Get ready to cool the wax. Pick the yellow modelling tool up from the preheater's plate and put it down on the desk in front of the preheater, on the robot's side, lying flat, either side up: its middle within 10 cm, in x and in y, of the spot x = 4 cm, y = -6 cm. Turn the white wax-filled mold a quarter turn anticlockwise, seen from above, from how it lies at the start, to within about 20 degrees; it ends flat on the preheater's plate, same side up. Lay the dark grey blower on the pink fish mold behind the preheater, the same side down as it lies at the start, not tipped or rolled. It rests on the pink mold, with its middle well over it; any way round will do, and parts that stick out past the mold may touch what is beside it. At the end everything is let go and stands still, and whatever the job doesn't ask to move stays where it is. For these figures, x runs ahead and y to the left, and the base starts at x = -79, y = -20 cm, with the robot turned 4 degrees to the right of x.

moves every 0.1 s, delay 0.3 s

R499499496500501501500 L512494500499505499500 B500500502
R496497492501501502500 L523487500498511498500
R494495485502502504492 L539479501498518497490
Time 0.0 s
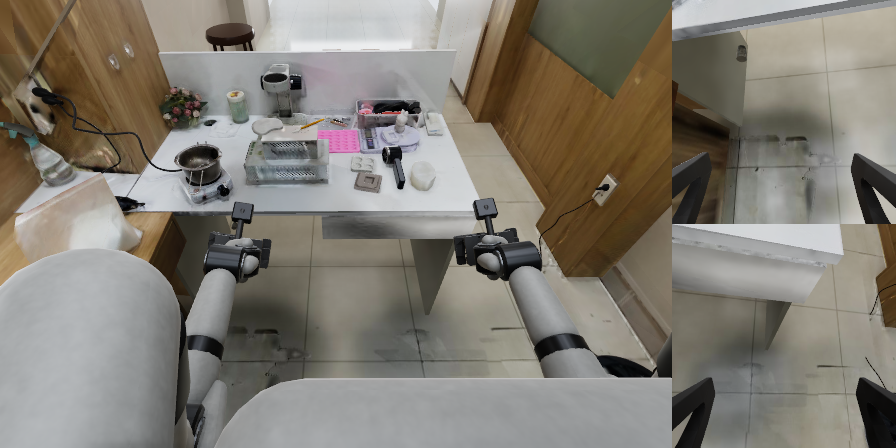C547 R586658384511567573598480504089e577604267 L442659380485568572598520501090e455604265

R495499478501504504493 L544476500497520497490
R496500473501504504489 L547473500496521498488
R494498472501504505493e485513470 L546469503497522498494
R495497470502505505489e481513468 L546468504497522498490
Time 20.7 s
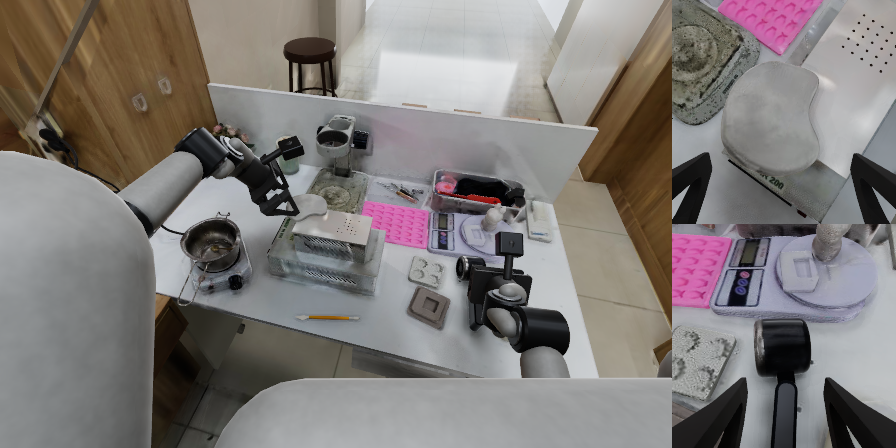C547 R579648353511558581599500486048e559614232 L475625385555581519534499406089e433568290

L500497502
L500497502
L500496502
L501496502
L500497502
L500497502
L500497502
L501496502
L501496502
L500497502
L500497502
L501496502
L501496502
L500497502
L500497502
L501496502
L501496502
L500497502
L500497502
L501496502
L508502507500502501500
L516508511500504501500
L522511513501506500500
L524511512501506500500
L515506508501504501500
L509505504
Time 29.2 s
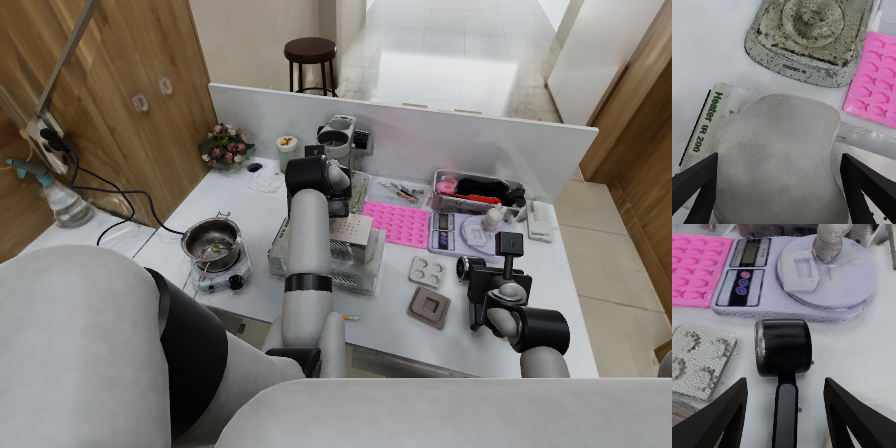C547 R579648353511558581599500486048e559614232 L491629383492581558599500514076e493599280

L503520496499492498500
L497516495498495501515
L497510495498497501515e511495498
L497503498499498501510e509495500
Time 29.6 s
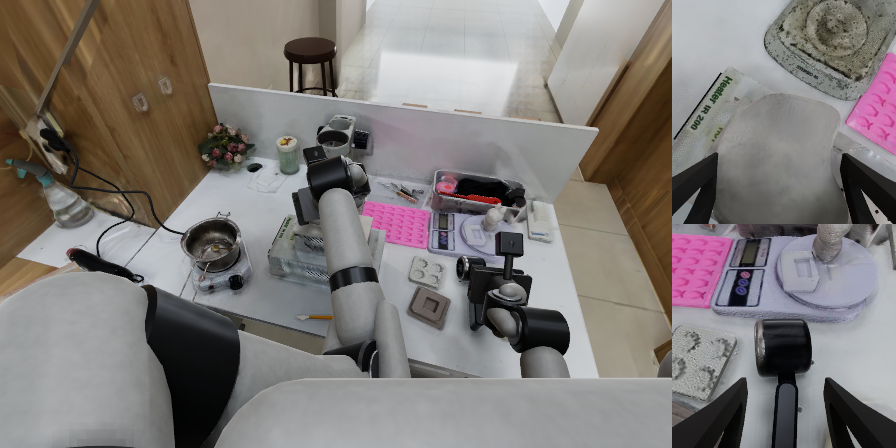C547 R579648353511558581599500486048e559614232 L492632383483581556595498532077e507595279

L500503498
L498504497
L498505497
L498505497
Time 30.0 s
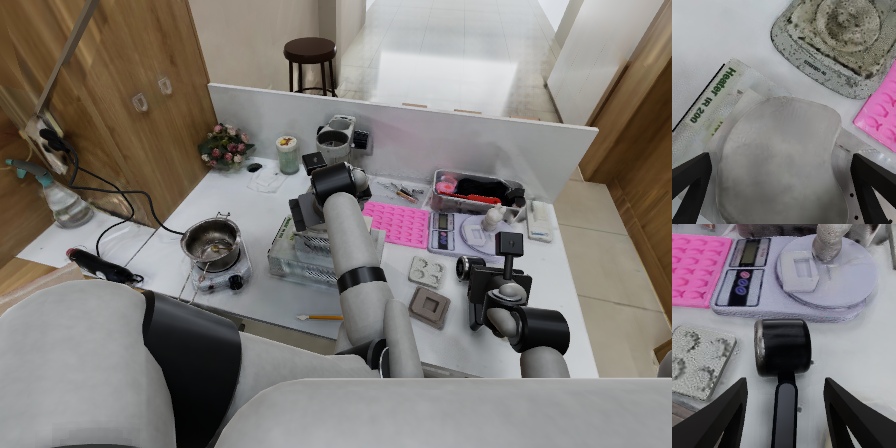C547 R579648353511558581599500486048e559614232 L491633382481581555594499533089e510594279

L498504497
L497504498
L498505497
L498504498
L498504498
L497503498
L497503498
L498503498
L498503498
L498504498
L498504498
L498503498
L497503498
L497503498
L498503498
L498503498
L498504498
L498504498
L499503498
L499503498
L498503498
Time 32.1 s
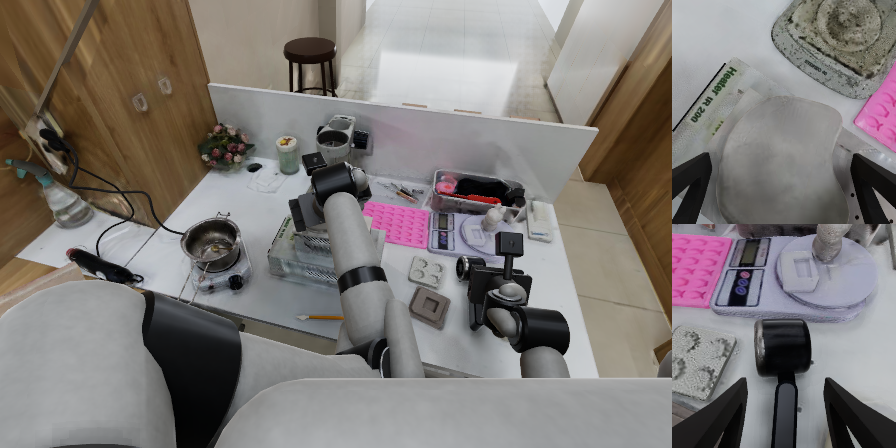C547 R579648353511558581599500486048e558614232 L491633382481581555594499534089e510594279

L498503498
L498503498
R500510500497503501500 L499494498
R500520499494506501500 L499485498
R502529500492507501495 L496476500502505501500
R499530502492505502495 L493473502504509502500
R500525503493503502500 L491480502504509503500e484509499
R501520504494501501500e488501515 L493488501503508502500e487508498
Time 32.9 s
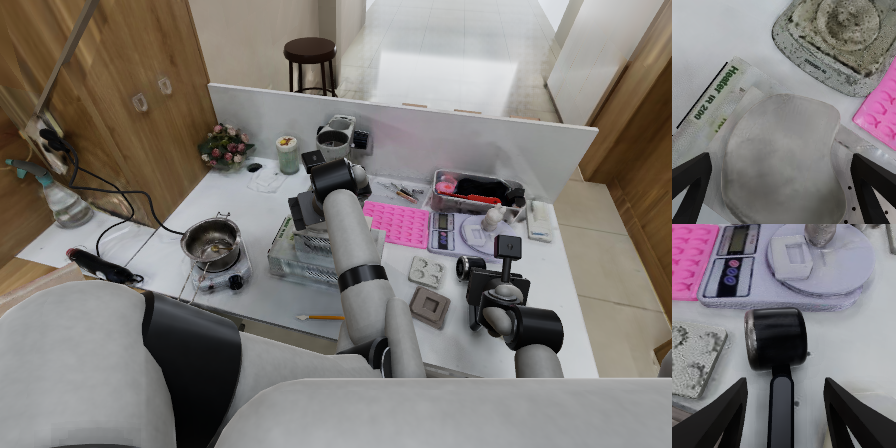C547 R580656352516564575598501479044e556614235 L491627382484581556596498530089e508595278

R502511503497500500460e487500510 L496495500501505501500
R500504502499500501460 L496498500
R501501500500501500472
R501501500500500500481
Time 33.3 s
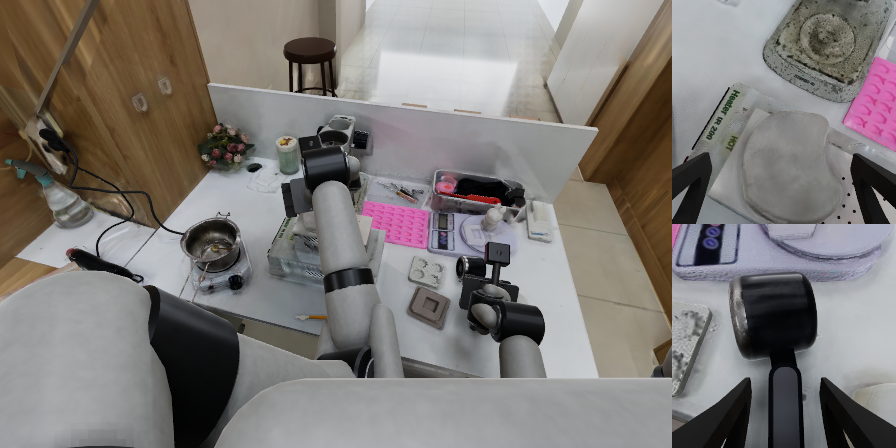C547 R579662354516569571598501478024e553614239 L489622382488579561598499521089e504597278

R501502500500500500481 L498501499
R501502499499500500481
R501494500501500499490
R502486502503499499490e495500498
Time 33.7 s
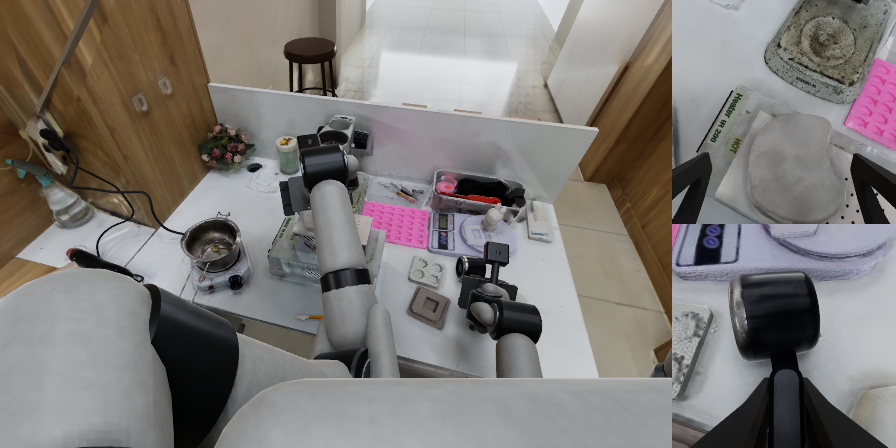C547 R579662354516569571597501478020e551614240 L489622382488579561598499520089e504597278

R502483503503499499490e495500498
R500484504
R501485504503500499490
R502487504503500499490
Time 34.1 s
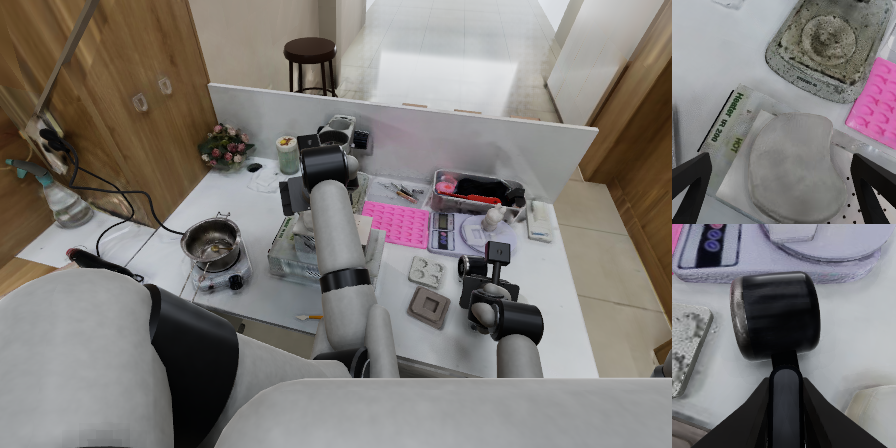C547 R579660354515568572598501478019e551614239 L489622382488579561598499520089e503597278

R502489503
R501489503503499499490
R501488503503499499490 Le505498499
R500490503 Le505498499
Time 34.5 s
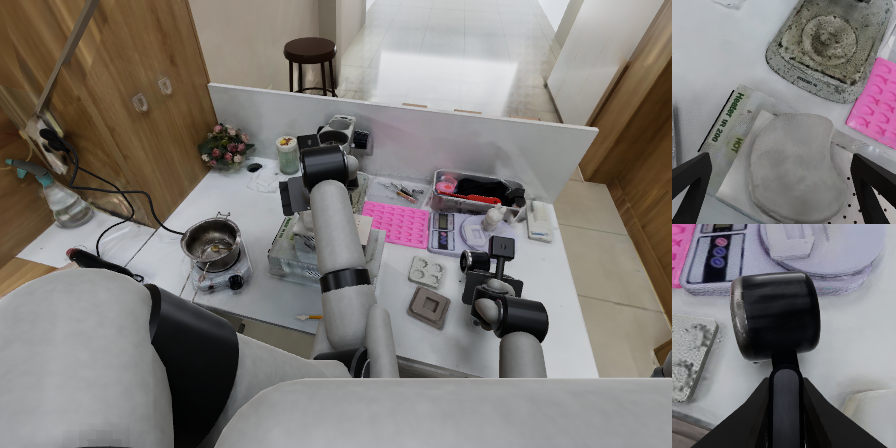C547 R580656354516566573598501478019e550614239 L488622382488579561598499520089e504597278

R500493503 L503500501
R499494503 L504502500
R499495503 L503502499
R499495503 L503502499
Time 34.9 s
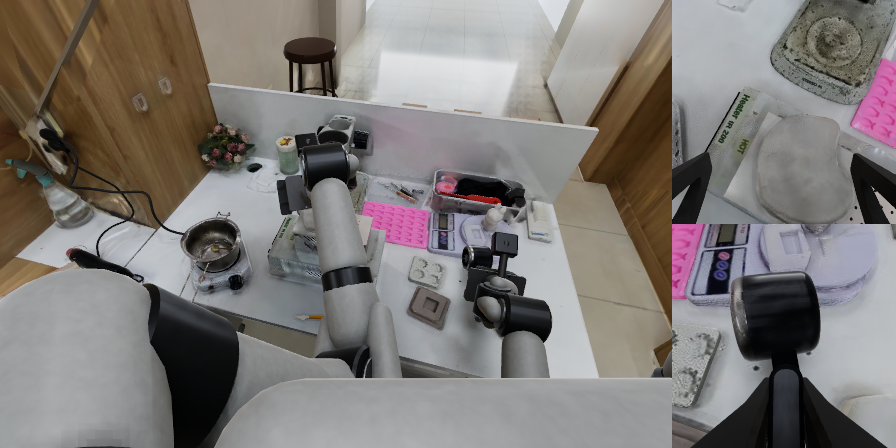C547 R580654354516565574598501478019e550614239 L487621382486578560598501521089e504597278

R499495503 L504501500
R499495503 L504501500
R499495503 L504501500
R499495503 L503501500
R499495503 L503501500
R499497503 L503501500
R500498502 L503501500
R500499502 L503501500
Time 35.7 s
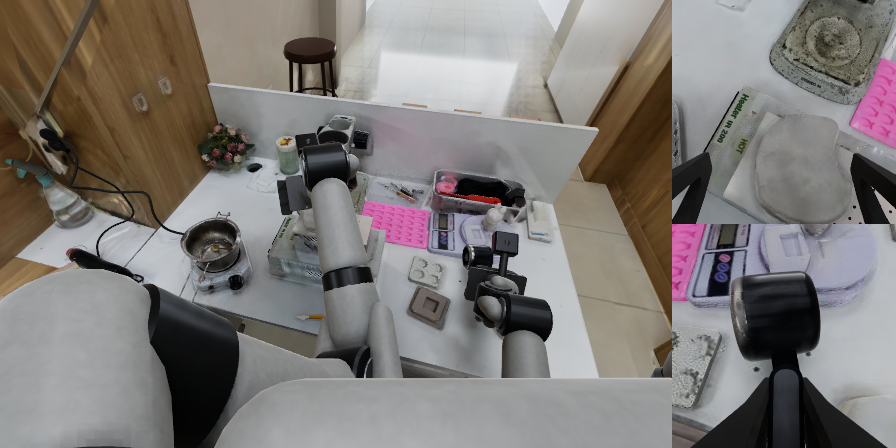C547 R580653355516564575598501478019e550614239 L487622382487579560598501521089e504597278

L503501500
L503501499
L502501500
hold
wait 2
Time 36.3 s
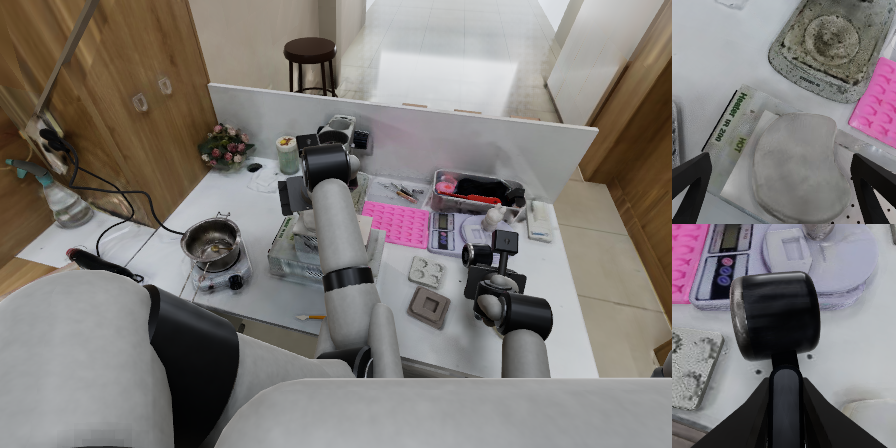C547 R580653355516564575598501478019e551614240 L488622382487579560598500521089e505597278

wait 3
R492497510500497500490
R485494520500494500490
R476488534501490500490
R474486541501488499490
R471488546500488499490
R471490547500488499490
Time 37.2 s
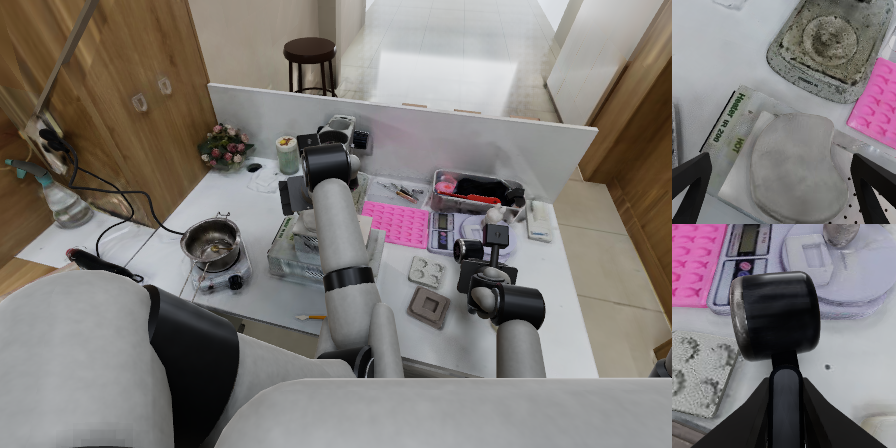C547 R573651364508565576599501488019e553613247 L488622382487579560598500521089e505597278

R471492547499488500490
R471494547499488500490
R472495548499489499490
R471495550500489499490
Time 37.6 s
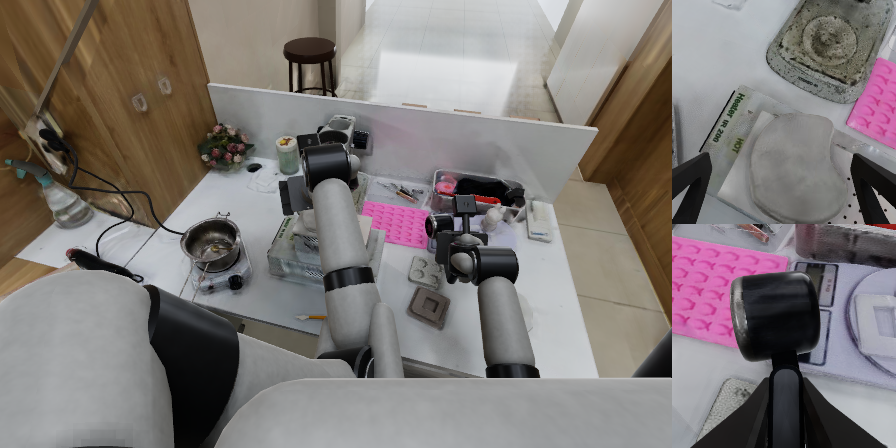C547 R561649380496566575600501504019e557610261 L488622382487579560598500521089e505597278

R468495551500489500490
R468494551500489501490
R476501539501493501490
R486509528502496501490
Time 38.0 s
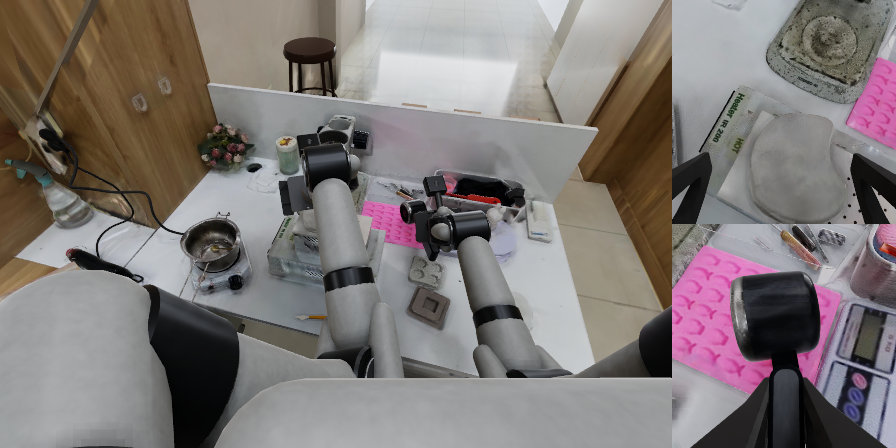C547 R551652397486570570598499520019e558601280 L488622382487579560598500521089e505597278

R494518513
R497520503
R497512502
R497504505
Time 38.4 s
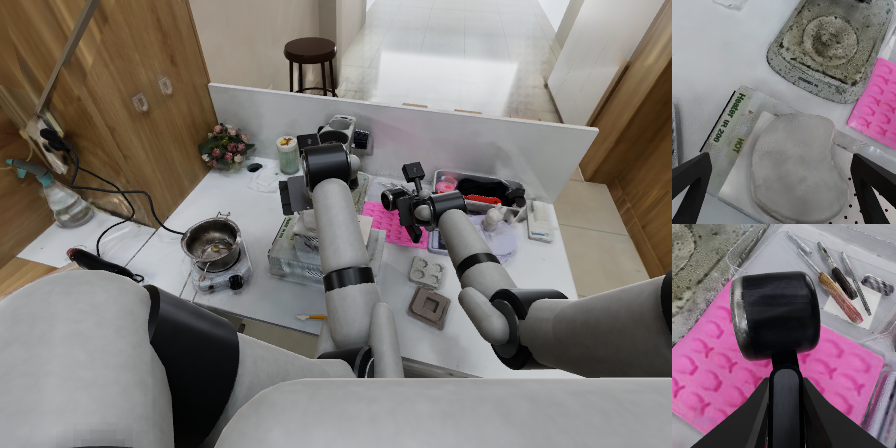C547 R545657408480570569596500528019e555589295 L488622382487579560598500521089e505597278

R497502503
R497500501
hold
R498502499
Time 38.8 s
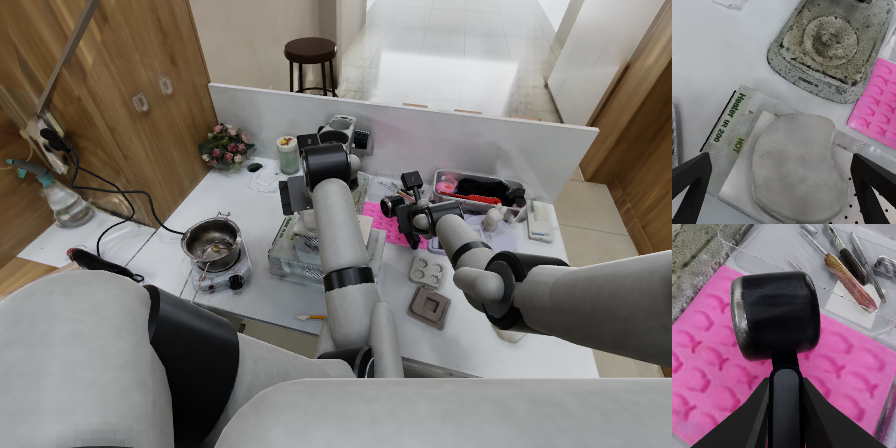C547 R545661409480569569596500528019e553582300 L488622382487579561598500521089e505597278

R498502499
R498501499
R498501499
R499502499
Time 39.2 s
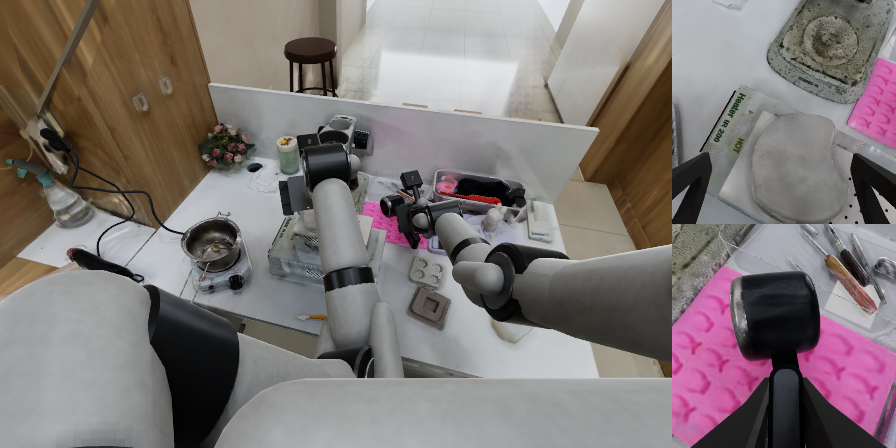C547 R545660409480569569596499528019e553581301 L488622382487579561598500521089e505597278

R502503498
R501502499
R500502499
R502502499
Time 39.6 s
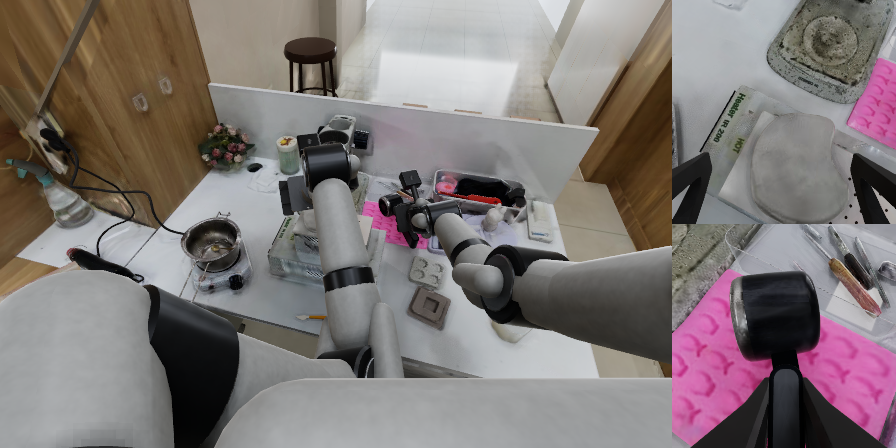C547 R544660409480569569596500528019e553581301 L488622382487579561598500521089e505597278

hold
hold
R500501499500501500540
R500501499500501500540
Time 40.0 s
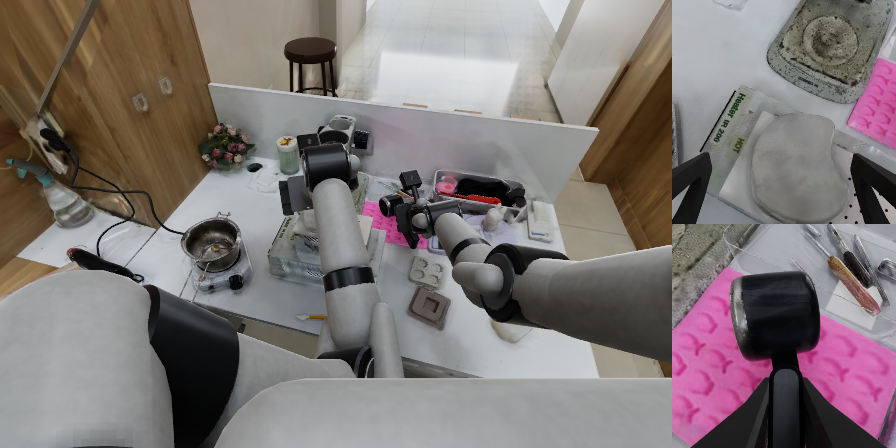C547 R544660409480569569596500528019e553581301 L488622382487579561598500521089e505597278

R501502499499501500535
R503505497498501500515
R501504497
R496501498
R498493494
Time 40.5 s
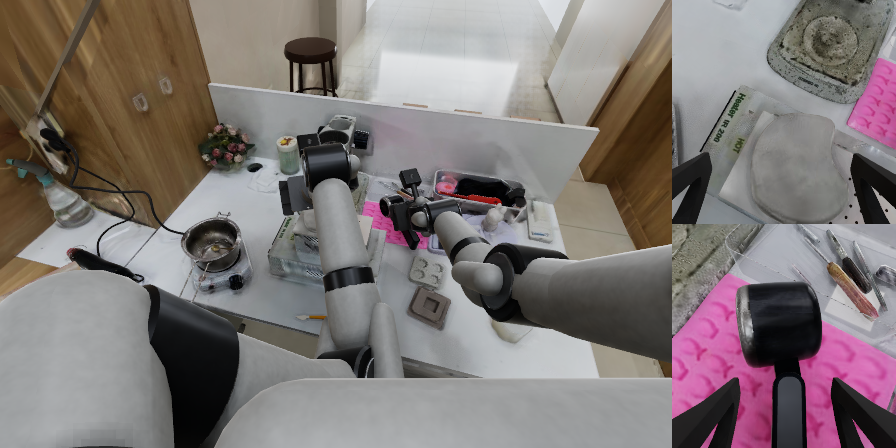C547 R546660409481570569596499527059e553581301 L488622382487579561598500521089e505597278

R505485490
R518482478499503499500
R523482470498504499500
R514479465500504500500
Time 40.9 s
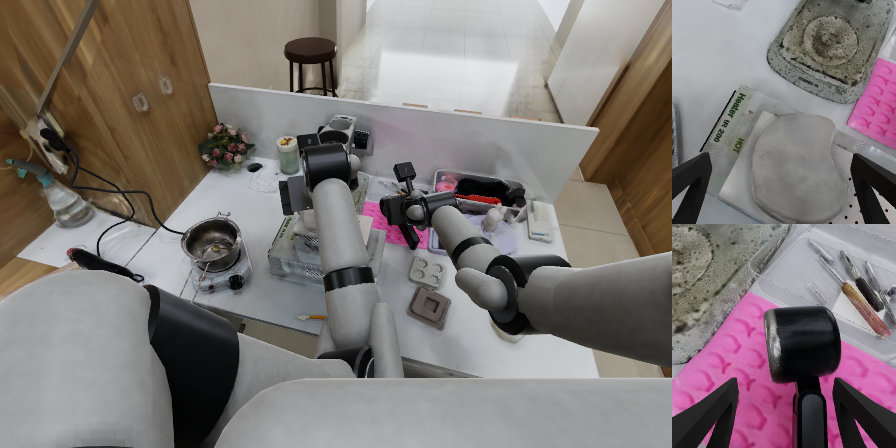C547 R540650410477567571596501530059e558588294 L488622382487579560598500521089e505597278

R512477465501504500500e511529461
R510486468501504500500
R509494473500504500500
R509503483498503500500
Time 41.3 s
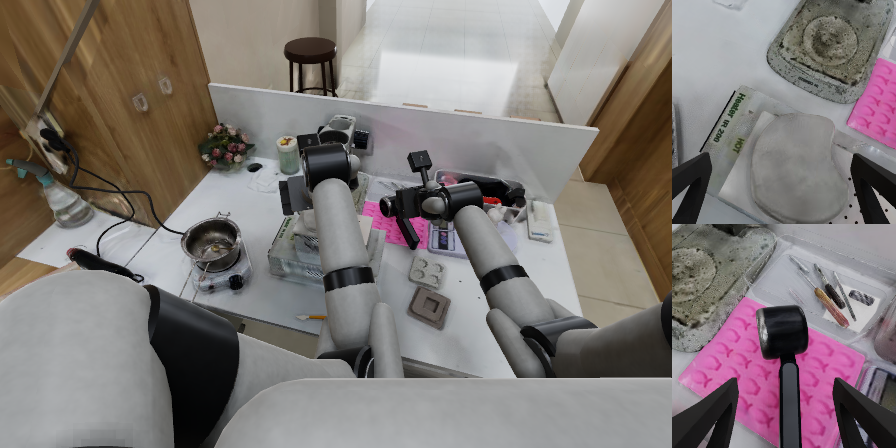C547 R545638400480565574597500526059e565598283 L488622382487579561598500521089e505597278

R505506491
R504506496
R504506496
R504506496
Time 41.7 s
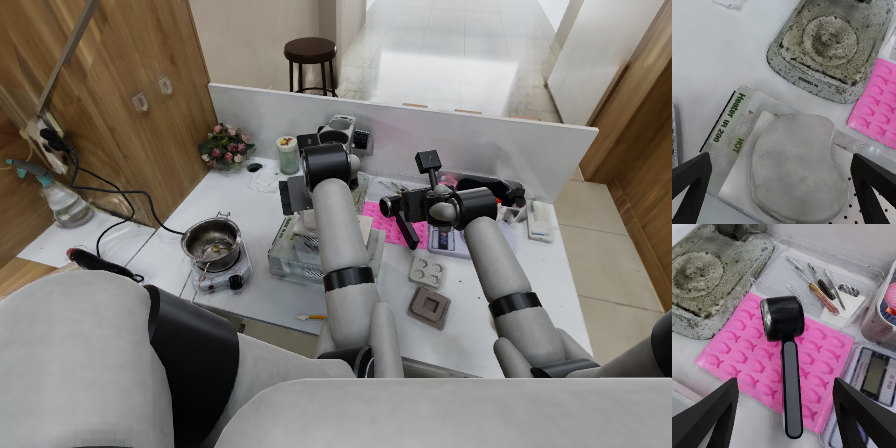C547 R546635394482564575597500523059e566603276 L488622382487579561598500521089e505597278

R504507496
R504507496
R504506496
R504506497
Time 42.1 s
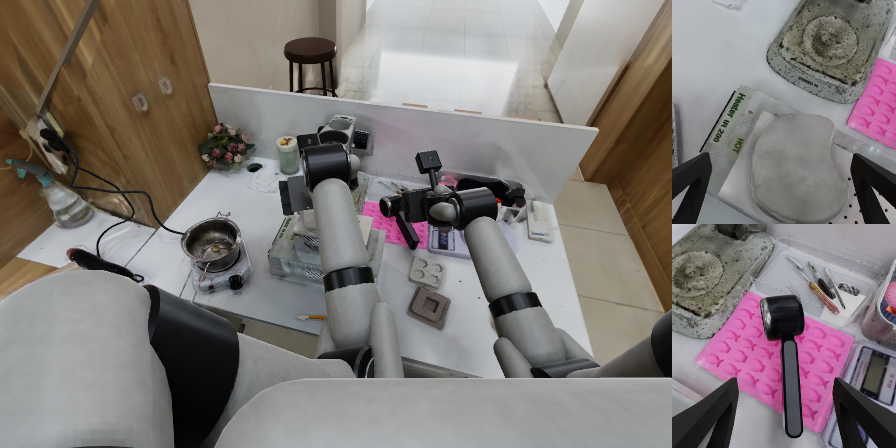C547 R546635394482564575597500523059e566603276 L488622382487579561598500521089e505597278

R504506497
R504506497
R503506496
R503506496
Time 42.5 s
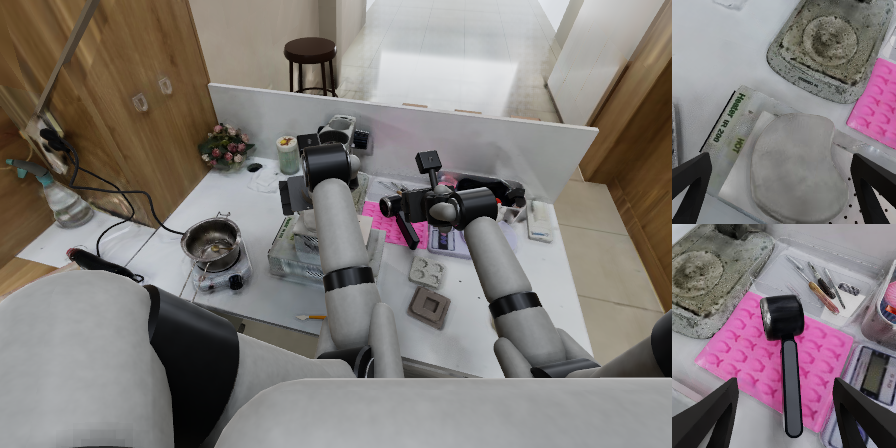C547 R546635394482564575597500523059e566603276 L488622382487579561598500521089e505597278

R503506497
R504506497
R503505497
R503505496
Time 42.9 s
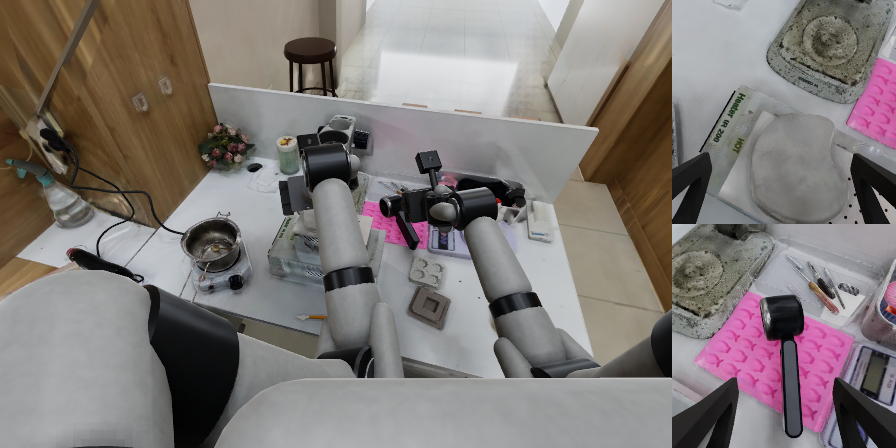C547 R546635394482564575597500523059e566603276 L488622382487579561598500521089e505597278

R503505496
R504506496
R503506497
R504506497
R503506497
R503506496
R503505497
R503506497
R503506496
R503505496
R503505497
R504506497
R503506497
R503506496
R503506496
R503506497
R504506497
R503505497
done
